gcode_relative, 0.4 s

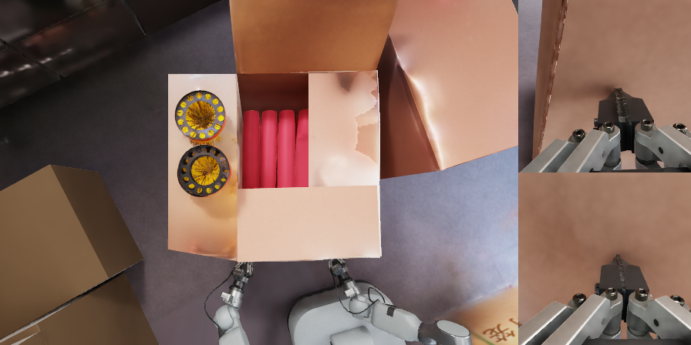R 412 5 390, 92 14 -37, 27 -91 32, 0. L 491 358 470, 74 -54 -40, -40 -83 38, 0. Camera 723 268 1794, 8 -2 -100, -24 -97 0

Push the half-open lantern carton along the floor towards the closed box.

T1 G91 G1 X-0.8 Y0.2 Z-6.0 A-0.3 B0.2 C0.5 S0.0
T2 G91 G1 X-0.1 Y9.3 Z-31.4 A2.6 B3.7 C1.3 S0.0
